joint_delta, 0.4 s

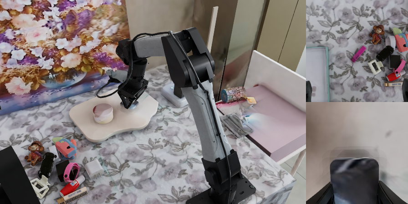R joints 5 125 99 -54 -7 -25, 454 -172 48, 16 14 -98, 50 -86 -4, 45. L joints 12 78 99 -83 5 11, 283 272 310, 47 0 -88, -1 -100 -1, 98. Camera -283 143 706, 67 -38 -64, -49 -87 0

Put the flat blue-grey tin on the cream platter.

R502511491546517504455
